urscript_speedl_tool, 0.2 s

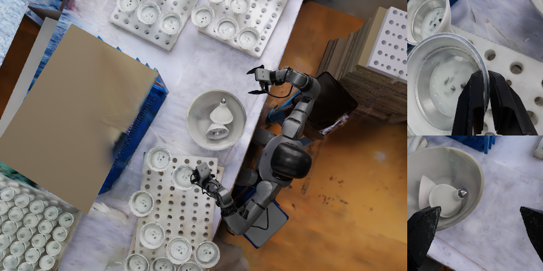R 196 1229 333, -80 60 -5, -5 2 100, 82. L -46 1314 -54, -52 72 45, 84 34 42, 6. Camera 1504, 0 100 8, 100 0 0

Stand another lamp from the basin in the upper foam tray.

speedl(in_tool([0.000, 0.000, 0.000, 0.00, 0.00, 0.00]), a=5) # right
rq_move(0) # right
speedl(in_tool([-0.018, 0.009, 0.023, 0.00, 0.00, 0.00]), a=5) # left
rq_move(255) # left
